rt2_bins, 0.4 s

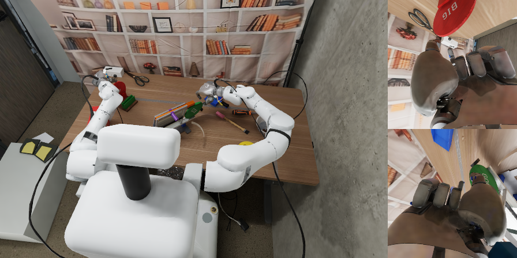R 656 -97 157, 32 7 -95, -72 -63 -29, 26, tips -63 -148 230, -59 -182 230, -31 -148 132, -10 -150 128, 9 -157 121. L 727 464 197, 52 -12 -85, 31 95 6, 26, tips -58 152 217, -58 189 218, -28 156 122, -8 158 118, 12 163 109. Camera -287 -155 1106, 61 7 -79, 11 -99 0

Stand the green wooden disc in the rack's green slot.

0 122 135 110 136 136 131 179 128 128 128 128 128 128 128 128 128 128 128 128 128 128 128 128 128 128 128 128 128 179 128 128 128 128 128 128 128 128 128 128 128 128 128 128 128
